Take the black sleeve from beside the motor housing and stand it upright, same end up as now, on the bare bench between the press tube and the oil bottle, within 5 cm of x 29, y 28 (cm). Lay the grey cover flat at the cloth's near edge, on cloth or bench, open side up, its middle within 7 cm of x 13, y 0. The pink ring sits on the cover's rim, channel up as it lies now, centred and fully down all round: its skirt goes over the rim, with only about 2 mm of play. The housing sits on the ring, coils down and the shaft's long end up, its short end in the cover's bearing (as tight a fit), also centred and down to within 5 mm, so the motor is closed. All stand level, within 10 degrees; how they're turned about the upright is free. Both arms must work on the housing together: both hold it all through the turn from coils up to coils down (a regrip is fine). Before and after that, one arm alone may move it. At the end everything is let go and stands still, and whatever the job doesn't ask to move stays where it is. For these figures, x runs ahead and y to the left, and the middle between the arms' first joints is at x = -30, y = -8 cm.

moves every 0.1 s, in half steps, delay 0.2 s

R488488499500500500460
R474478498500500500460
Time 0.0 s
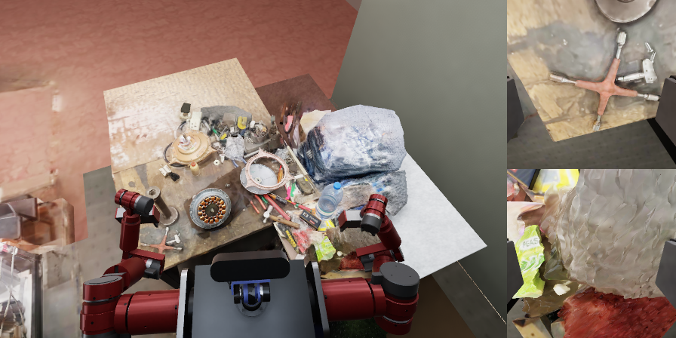C558 R603777359499600504600501504078e632759331 L382788366498600501600502510077e384766321

R468474502502500500476e500472528
R468474502e510464529
R490484501
R498496502
hold
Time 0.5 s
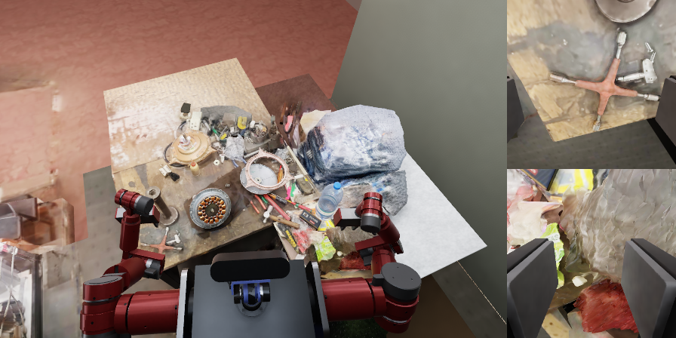C558 R597771359500600504600500504037e631755336 L382788366498600501600502510077e384766321

hold
R496500502e500500500
R484504507500504504500e498496504
R467508514498508506500e496494506
R453510521497512508500e493490512
R438514526499518510500e491488513
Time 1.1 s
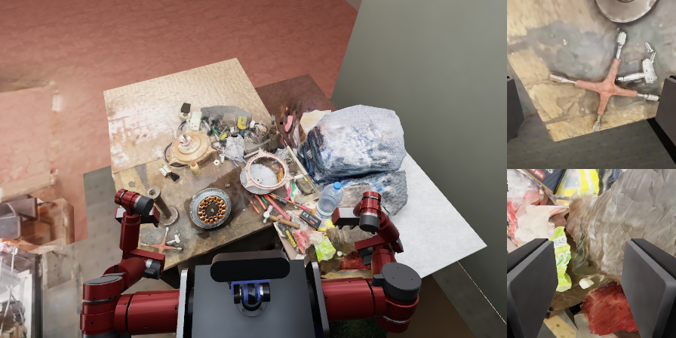C558 R593772361497600503600503500037e630754337 L382788366498600501600502510077e384766321

R430518530499522510500e489486515
R422522535497524510500e487484519
R415526541497526512500e485480521
R415532547499530512500e485480521
R417536551501534512500e483480521
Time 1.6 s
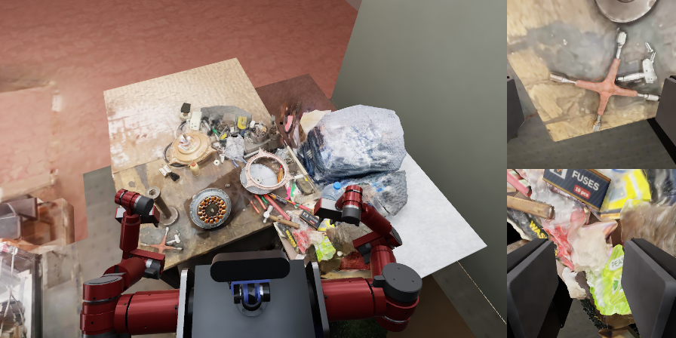C558 R572778370486599504596514478037e627750342 L382788366498600501600502510077e384766321

R418540555501534512500e481478521
R422544561501536510500e478476523
R430544566503538510500e476476523
R437544570507536512500e479476519
R447544573509534513500e479478519
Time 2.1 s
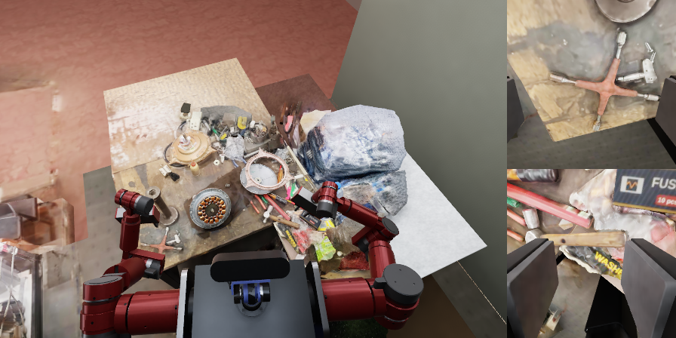C558 R547790389475596514577528443037e621743348 L382788366498600501600502510077e384766321

R457542573509532511500e477478519
R465538574509530511500e477478517
R473532574511528511500e479478515
R479526571511524511500e481480513
R486520563511520511500e483484511
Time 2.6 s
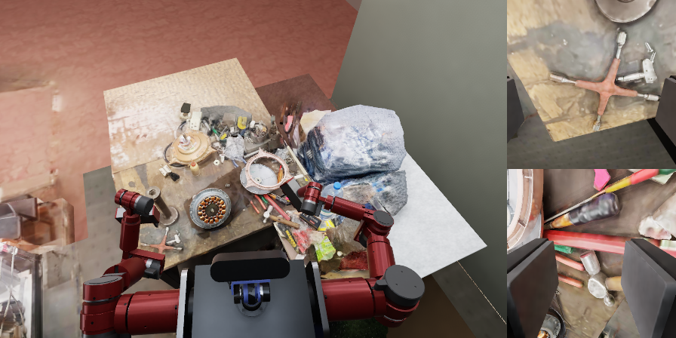C558 R537800408470591530555542428037e616738352 L382788366498600501600502510077e384766321

R490514557511516509500e485486509
R495510550510512507500e485486509
R495506540508510507500e490490507
R498504528506506504500e492494503
R499502514e496496502
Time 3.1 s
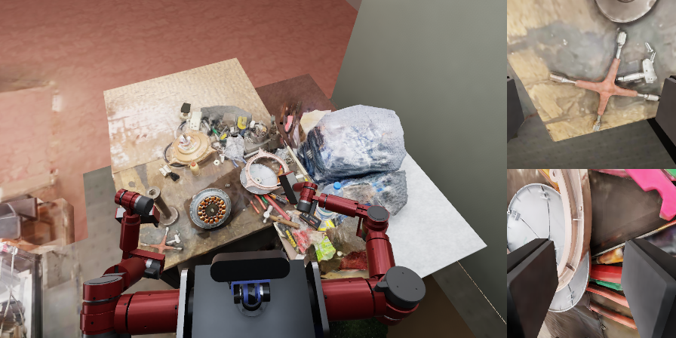C558 R534803423468584543540553425037e613734354 L382788366498600501600502510077e384766321

R500500504e498498502
hold
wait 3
R496510504e492502499
R489534513496500500500e470508500
R485556521e448514501
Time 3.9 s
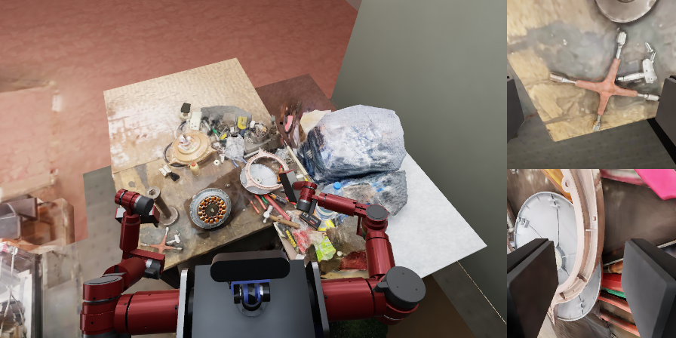C558 R533806426467584544539554425037e608734354 L382788366498600501600502510077e384766321

R480558527e438516498
R484546527e440514496
R487526517e460510495
R494508506e484504497
hold
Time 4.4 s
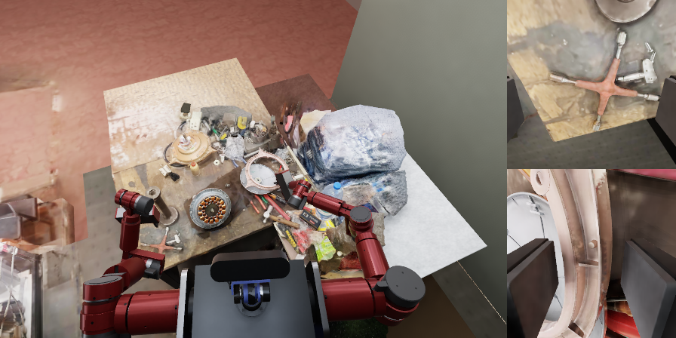C558 R530816432468584543539553425037e599737354 L382788366498600501600502510077e384766321

hold
hold
hold
R500500500502502500464
R500500500502502500464
R500502500500500500473
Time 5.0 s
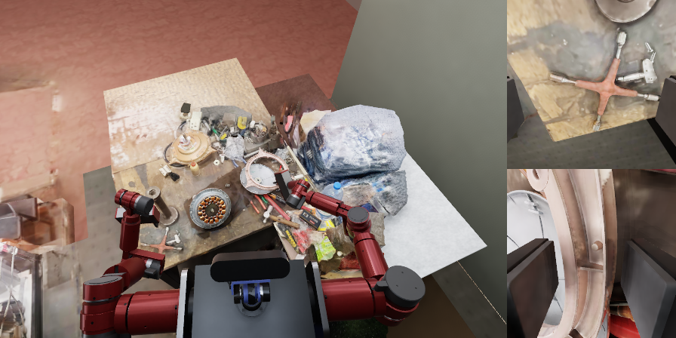C558 R530816432468584544538554425027e597737354 L382788366498600501600502510077e384766321

R500500500500500500473
R500500500500500500473
hold
hold
hold
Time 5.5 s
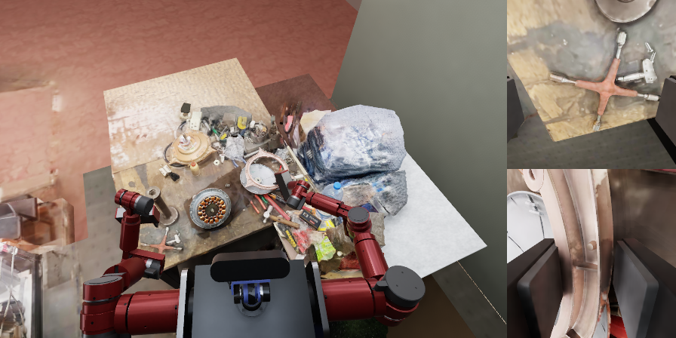C558 R530817432468584544538554425027e598737354 L382788366498600501600502510077e384766321

hold
R498494494498498500490e504500500
R501476484498496496490e516498501
R505450482503498492490e530496502
R511430489507500492490e534496500
R512424497508500495490e532496500
R510444503508500497490e522498499
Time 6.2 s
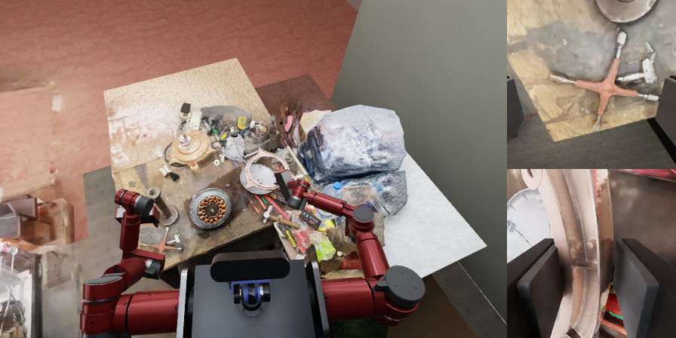C558 R531807429472585544542552426027e602737354 L382788366498600501600502510077e384766321

R504476504e508500501
R502496500
hold
hold
hold
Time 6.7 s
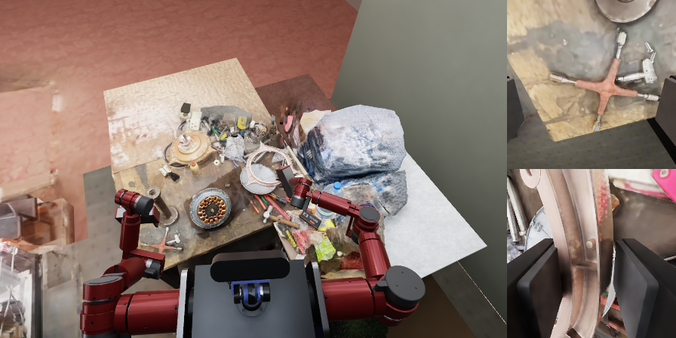C558 R532800429473584547543554428027e606737354 L382788366498600501600502510077e384766321

R500500496e500500500
R497504484498504498490e500500500
R498512468494506496490e500500500
R497514452494506496490e504500500
R500516440494508494490e508500501
R503520430493510491490e506500500
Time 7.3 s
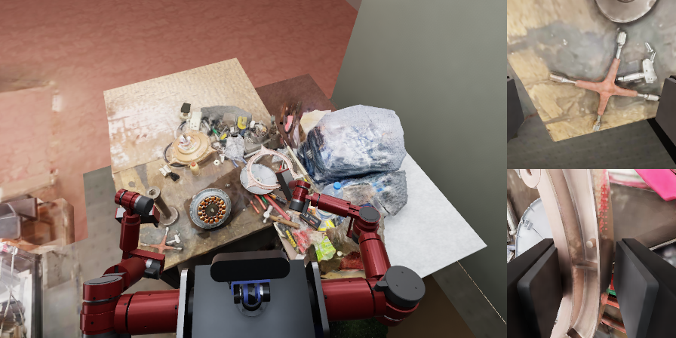C558 R532802420479586545541550424027e606737354 L382788366498600501600502510077e384766321

R507518424495512492490e506500500
R511516419497514492490e510500499
R517514417499514492490e510500499
R521512417500514494490e510500499
R525508419502516496490e510500499
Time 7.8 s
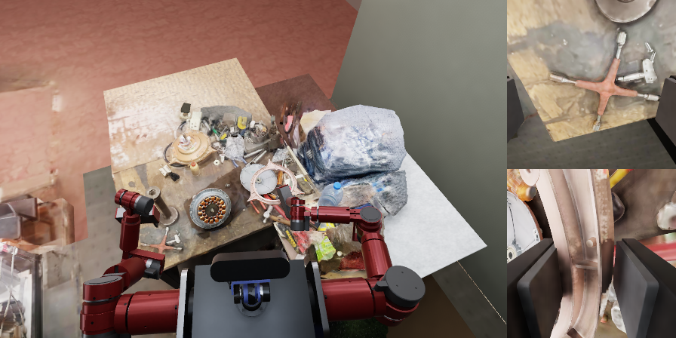C558 R536807398492589544533545417027e608737354 L382788366498600501600502510077e384766321

R527504426504516498490e508500499
R527500432504514498490e508500499
R526496440504512500490e506500500
R521494447504510502490e508500501
R519494459504510502490e504500500
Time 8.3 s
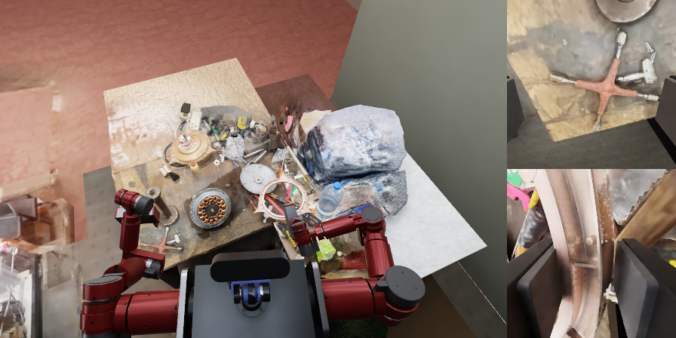C558 R542807381499588548521547414027e610737353 L382788366498600501600502510077e384766321

R514496471502508502490e504500500
R509496483e502500500
R502498494e502500500
hold
hold
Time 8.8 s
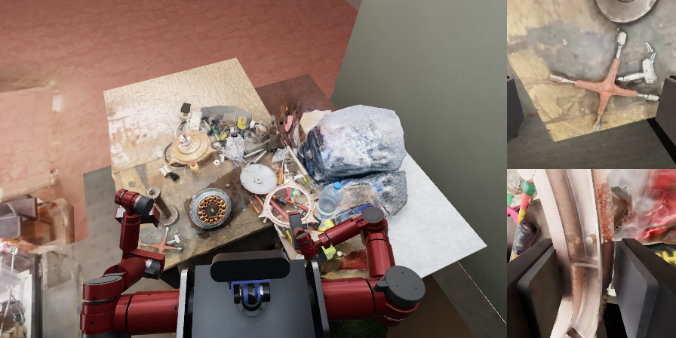C558 R545806374500587550516549414027e611737353 L382788366498600501600502510077e384766321

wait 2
R500516500e498504498
R500548500e496512496
R502552500e496514496
R502526498e498506498
R500506498
hold
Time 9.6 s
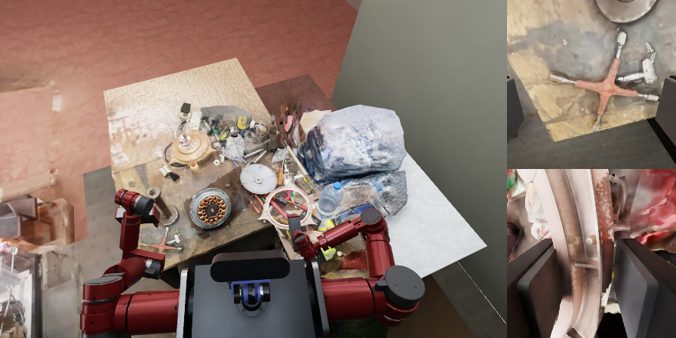C558 R546814374501587550516549414027e610739353 L382788366498600501600502510077e384766321

hold
hold
R500498500500500500514
R500498500500500500509
R500500500500500500505e509522489
Re509522489
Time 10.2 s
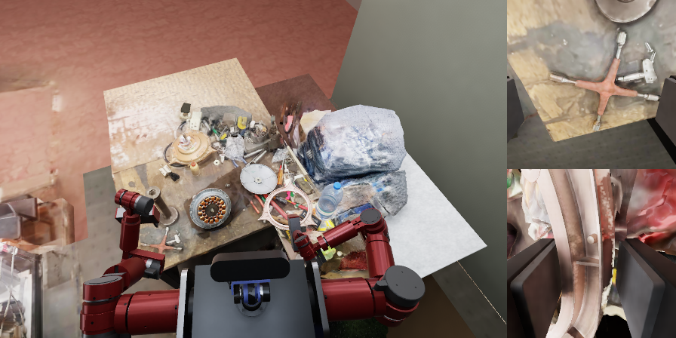C558 R545814374501587550516549414037e610740352 L382788366498600501600502510077e384766321

R500504496
hold
hold
R500482494496496500500e506494500
R499446478486488497500e516482505
R498422466480478497500e520476507
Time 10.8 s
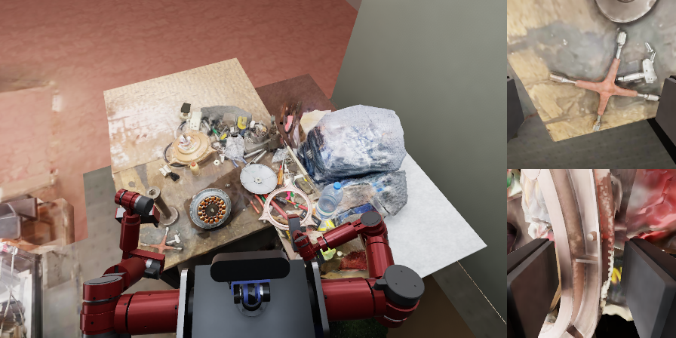C558 R545812373500588548517548414036e612741351 L382788366498600501600502510077e384766321

R496434474486480499500e516480505
R499472492496492500500e506490502
R500494498
R500500500
hold
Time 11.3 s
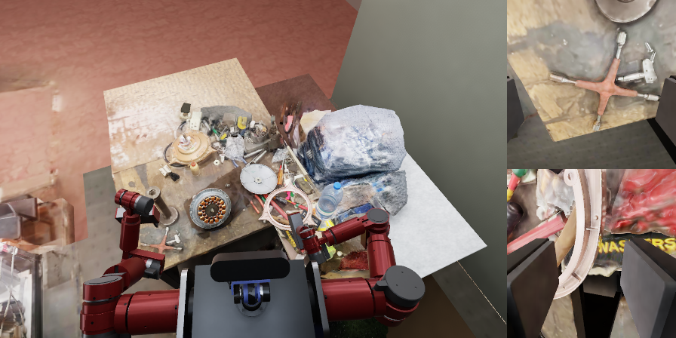C558 R545801368497592539529538412036e614737352 L382788366498600501600502510077e384766321

hold
hold
L509490493500500500460
L517480487500500500460
L519478487500500500470
L519476487500500500490
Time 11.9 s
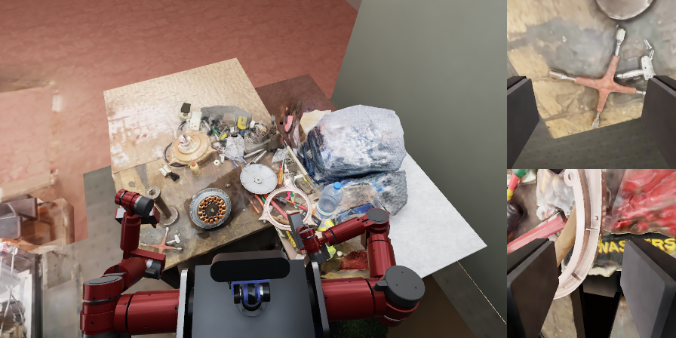C558 R545801368497592539529538412036e614737352 L384785364498600500599502510039e385766321

L512486495
L504498500
hold
hold
L506504502500502500500e504502498
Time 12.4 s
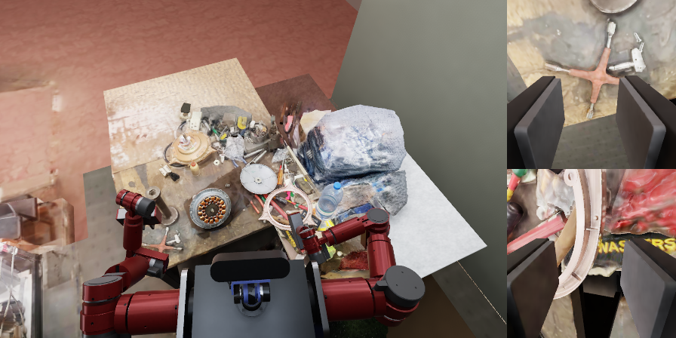C558 R545801368497592539529538412036e614737352 L386783363498600500600502510030e390766322

L522512507500508504500e516506497
L541524511501516508500e533512492
L563532514501524510500e549516487
L581536517503532512500e561516486
L597532520507538514500e569516480
L609524521511540515500e578514477
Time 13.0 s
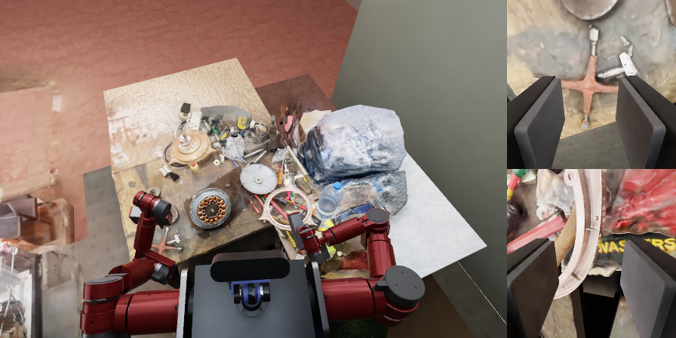C558 R545801368497592539529538412036e614737352 L402790368488599506598513488030e401769319

L619512522517544515500e582510473
L625496520521546515500e582506471
L625480518523544516500e580500473
L621464516527540514500e574494473
L609454513527534510500e564492474
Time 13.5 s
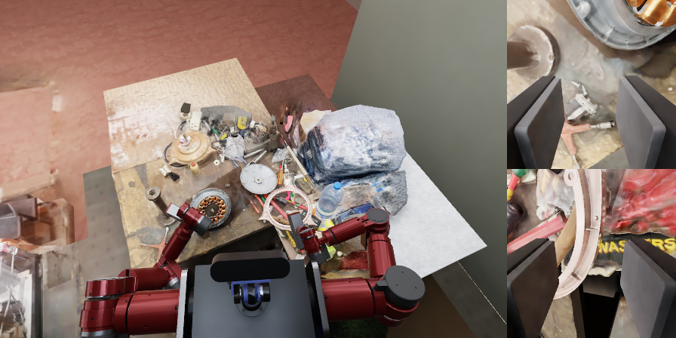C558 R545801368497592539529538412036e614737352 L430789374479593529584532457030e418771314

L592454508524528508500e553490479
L568458504518520505500e539490485
L538474502510512503500e523494491
L514492501e508498497
hold
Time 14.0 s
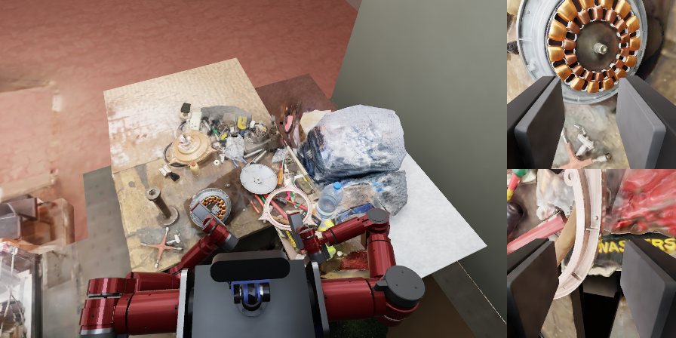C558 R545801368497592539529538412036e614737352 L452778376483584552570547447030e431769309

hold
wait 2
L500504504502500504500e500502498
L497518512503500512500e501506490
L497538520507502522500e501510482
L498552526508504531500e500514474
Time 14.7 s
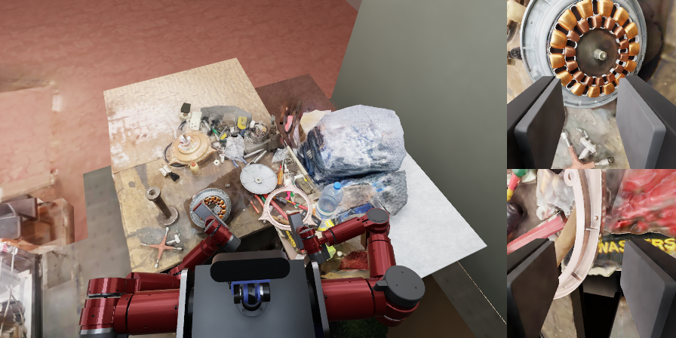C558 R545801368497592539529538412036e614737352 L452780378479582553568551448030e432770307

L500560524508510537500e500514472
L505562520508516539500e500514470
L509560513506518534500e500514472
L512550505504516526500e499510478
L508530503501510516500e501506486
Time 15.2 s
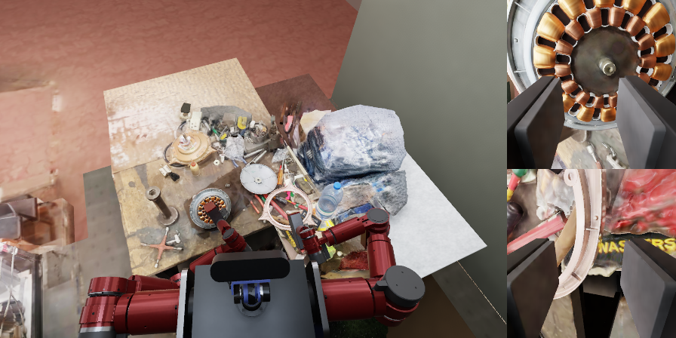C558 R545801368497592539529538412036e614737352 L454796385461566565539575447030e432773301

L502512500500504506500e500502496
hold
hold
hold
hold
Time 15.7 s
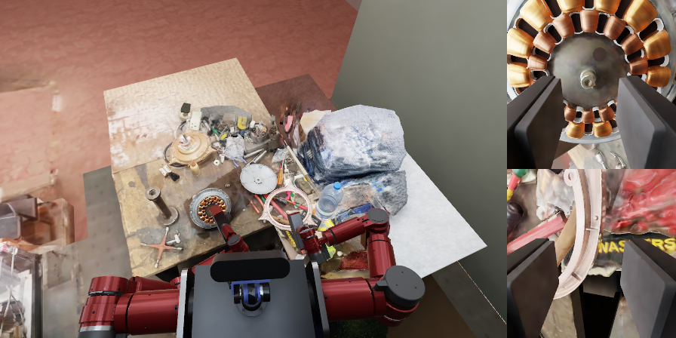C558 R545801368497592539529538412036e614737352 L454799385460563566533577446030e431774299

L493510510e496500506
L482528531e485500515
L478528535e485500517
L487512517e493500510
L496502504
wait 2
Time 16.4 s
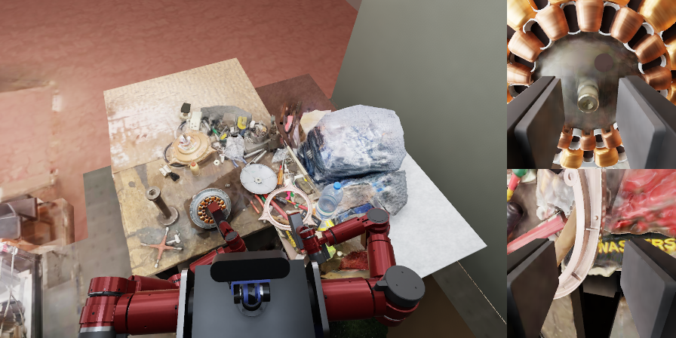C558 R545801368497592539529538412036e614737352 L451803390460563566533577446030e429774301

hold
L498500502
L498502502
L500502502
L498502502
L498502504
hold
L498502502e509498493
Le509500493
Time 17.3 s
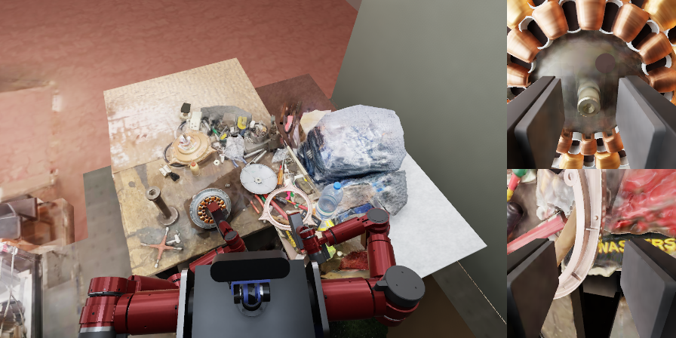C558 R545801368497592539529538412036e614737352 L450804391460563566533577446030e429774301

L500500500
L500500500
L500500498
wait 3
L500500500500500500470
L500500500500500500470
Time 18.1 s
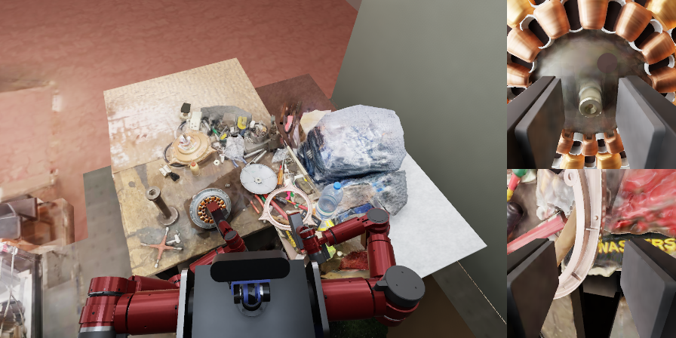C558 R545801368497592539529538412036e614737352 L450804391460563566533577446030e430774300

L500500500500500500488
L500498500500500500489
L500498500500500500489
L500500500500500500489
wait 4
L500494500
L500486500
L502476502
L502468502
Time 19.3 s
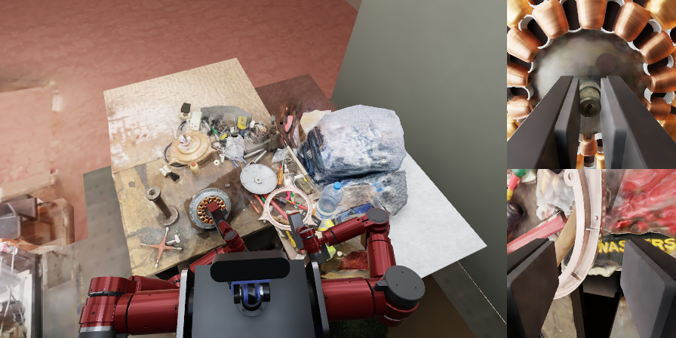C558 R545801368497592539529538412036e614737352 L450803390460564566533577445011e430774301

L502454504
L502444504502504500490
L497436512502514500490
L493430518502522498490
L491432521502528498490
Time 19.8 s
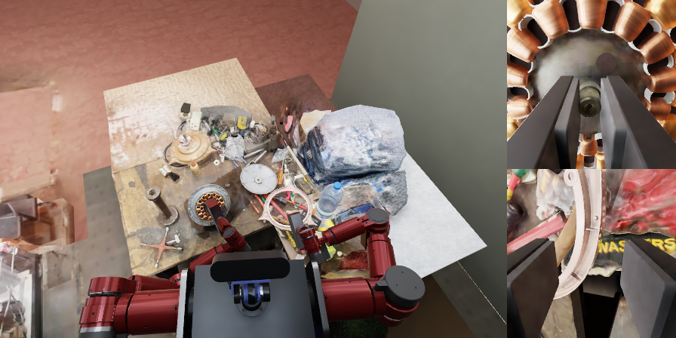C558 R545801368497592539529538412036e614737352 L450789392465564568528577443011e429773303

L488438525502532500490
L486440525502532500490
L486440525502532498490e483498517
L488440525502530498490e487494521
L488442523500530498490
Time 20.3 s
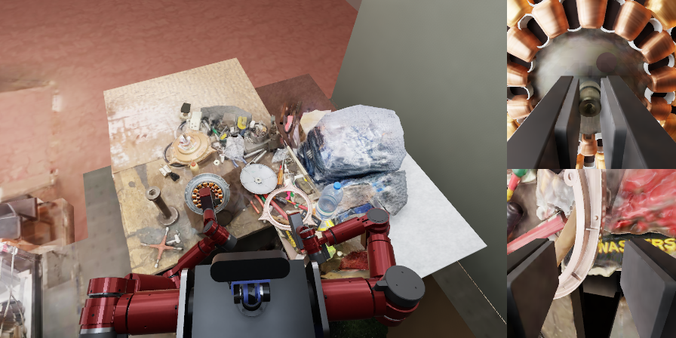C558 R545801368497592539529538412036e614737352 L447774398486564576511577437011e423773308

L486440525502532500490
L486438525502532500490
L486438525502530498490
L486436525504530498490
L486438525502532500490
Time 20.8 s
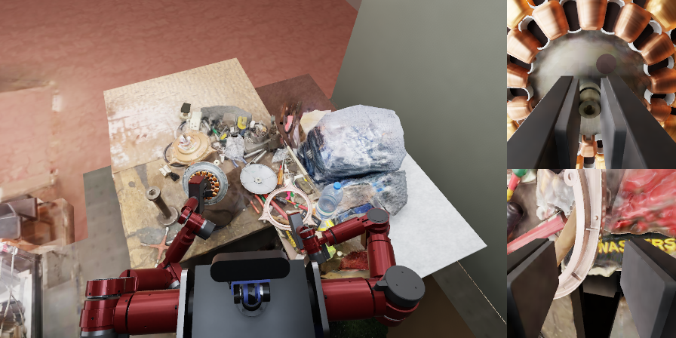C558 R545801368497592539529538412036e614737352 L444760403510565575491576436011e417769317

L484436525502530500490
L484434525504530498490
L484436525502532498490
L482436527502530500490e481444549
L484434527502530500490e481440547
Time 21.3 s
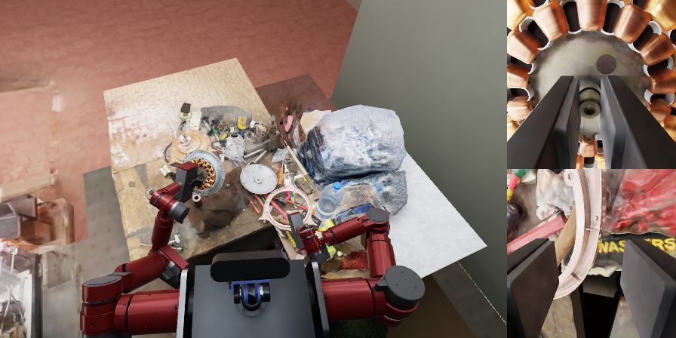C558 R545801368497592539529538412036e614737352 L441744410536565567469576443011e409756331

L488434523502532498490
L482434525502530498490
L484444523502526500490
L487450519502522500490
L491464513502514498490
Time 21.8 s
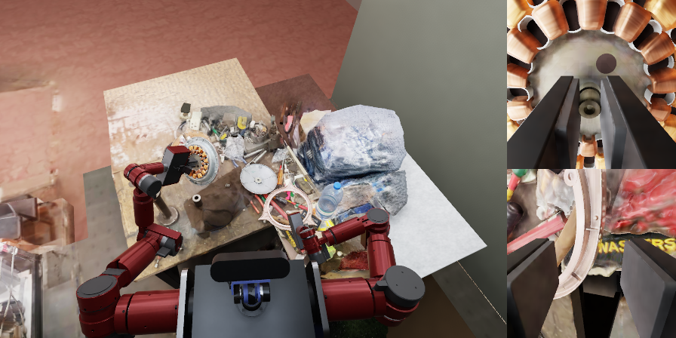C558 R545801368497592539529538412036e614737352 L438730415553565555455576453011e403743341

L491474509502508500490
L498486504
L500492502
L500496500
L500496500
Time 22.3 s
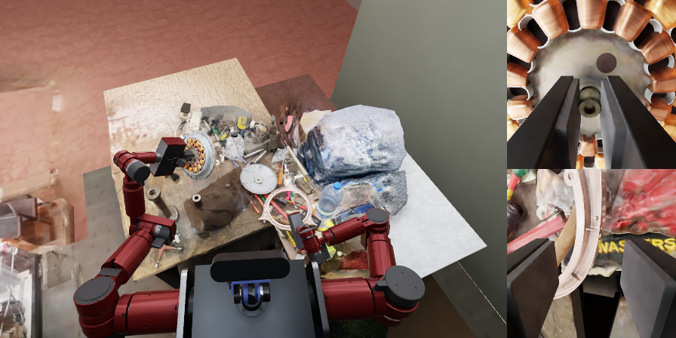C558 R545801368497592539529538412036e614737353 L436725417557565550451576457011e399735345

L500496500
L500496502
L502496502
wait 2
R498500502e498500500
R487502513500504502500e490500501
R472504528502506504500e480502503
R461506540504508506500e472504504
R453508549504510506500e462504504
R444506556503510508500e454504503
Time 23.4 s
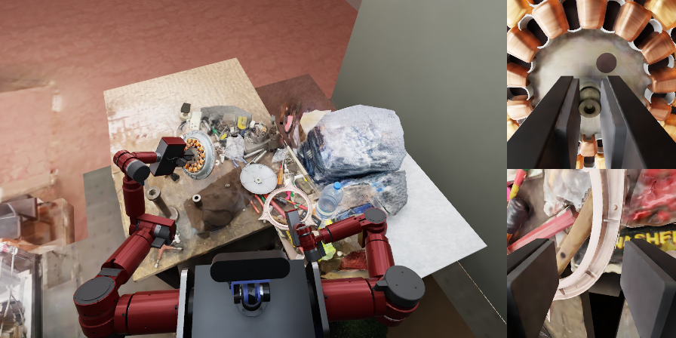C558 R539802375496591541523541411036e608738353 L436725417557565551452576457011e399735345

R438504560503512508500e450504501
R438504566503514508500e444504500
R436502566505512510500e444502498
R440498566505514510500e444502494
R444496564505514510500e444502492
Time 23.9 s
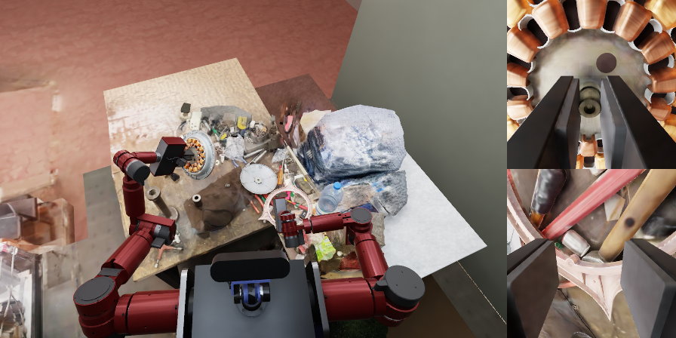C558 R522803394493589545508546411036e595738353 L437725417557565551452576457011e399735345

R448496559505512510500e447500490
R454494553505512510500e450500491
R461494546505510508500e455500489
R467494538504510506500e459500489
R476494529502508506500e467500490
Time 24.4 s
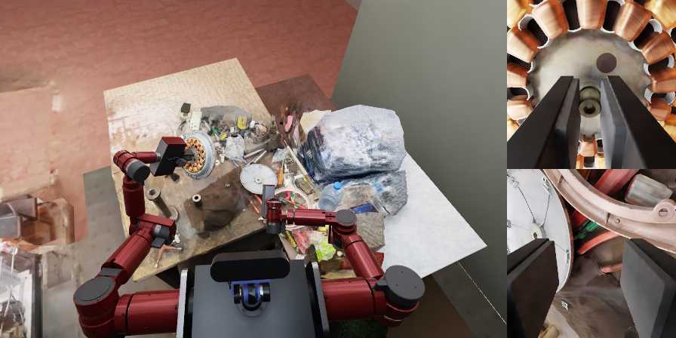C558 R511802408491586550494550414036e583739351 L437725417557565551452576457011e399735345

R483496519502504506500e478500493
R491500511e488500495
R496500504e492498497
hold
hold
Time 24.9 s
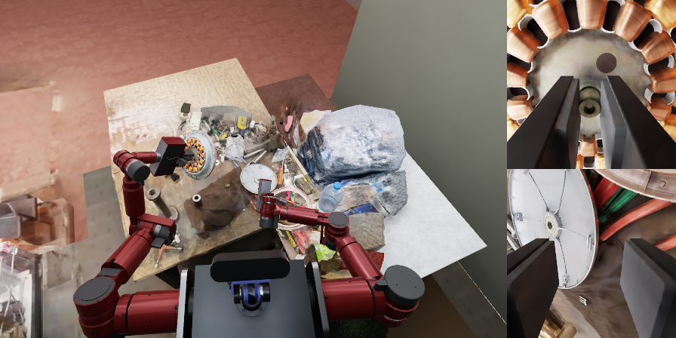C558 R507801413490585552489551415036e577739349 L437725417557565551452576457011e399735345

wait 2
R500508500e494500498
R498530500496500498500e482502493
R496554504492500495500e469502486
R491562509494500498500e459502481
R493556516e457504479
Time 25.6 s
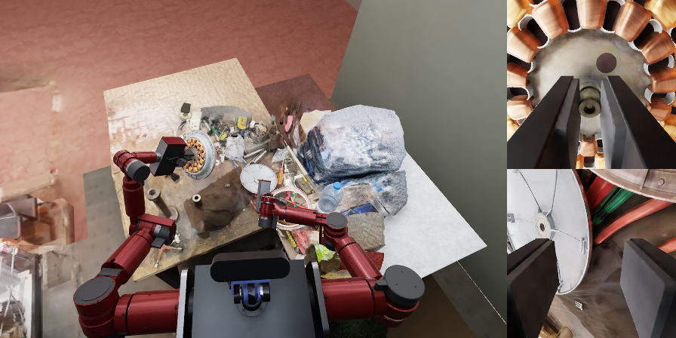C558 R506809414491587549489548413036e573739347 L437725417557565551452576457011e399735345

R496542524e457504477
R496524530504500502500e461504477
R492508528508502505500e473504482
R497504516e483502489
R500500506e494500496
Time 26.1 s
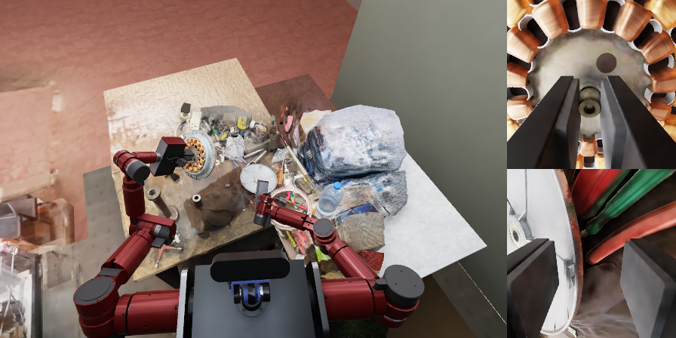C558 R505817421489585551488550414036e564739343 L437725417557565551452576457011e399735345

hold
hold
hold
hold
R500500500502500500464
R500500500502500500464
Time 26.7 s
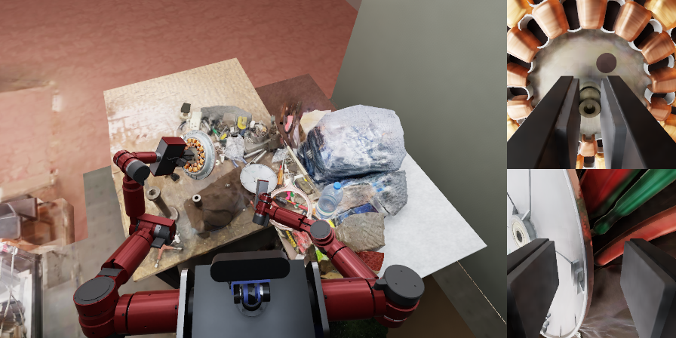C558 R505817421489585551488550414036e562739341 L437725417557565551452576457011e399735345

R502502500500500500482
R500502500498500500492
R500500500498500500492
R498500498500500500492
hold
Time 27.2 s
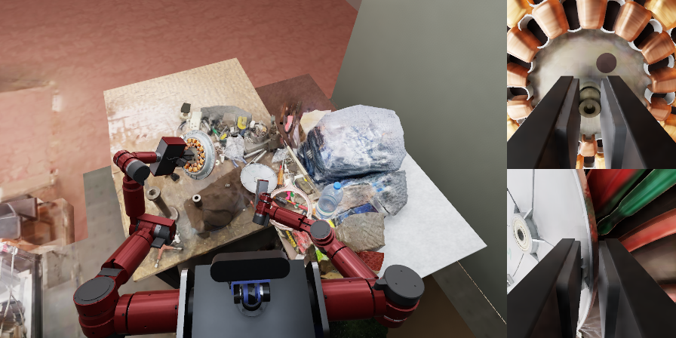C558 R505817421489585551488550414009e562739342 L437725417557565551452576457011e399735345

hold
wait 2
R502500500502500498492e508500505
R508498503506496494492e515502509
R516492507511492489492e523502514
R520488507515494485492e527500516
